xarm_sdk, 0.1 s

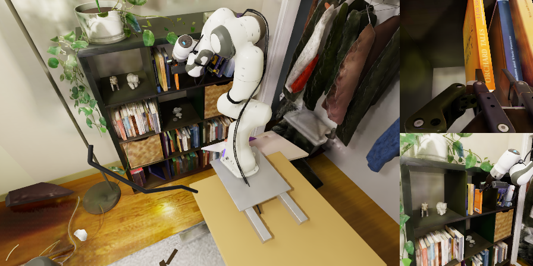R 620 123 546, 72 -4 -69, 10 99 5, 26. Camera -646 505 1211, 65 -29 -70, -40 -92 0
arm.set_servo_cartesian([620.0, 122.8, 545.7, 176.0, 45.9, 171.5])
arm.set_gripper_position(251)

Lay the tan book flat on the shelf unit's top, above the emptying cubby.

arm.set_servo_cartesian([597.3, 151.3, 585.4, 179.8, 44.8, 175.7])
arm.set_gripper_position(426)
